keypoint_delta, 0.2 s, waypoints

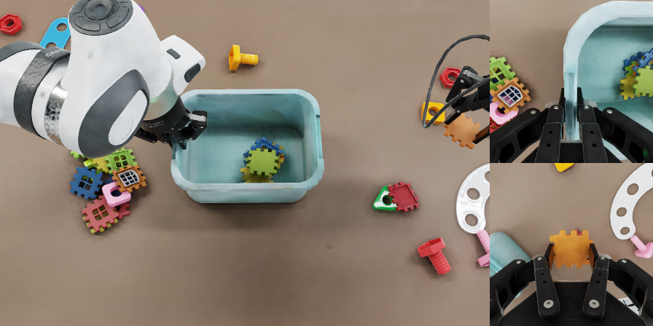R 351 675 337, -18 98 -1, 81 14 -56, 50. L -110 755 346, 12 99 1, 99 -12 1, 14. Camera 856, 1 93 38, 100 -1 0

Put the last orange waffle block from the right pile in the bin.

R500499496511501493488497509 L500500500486502500514498500
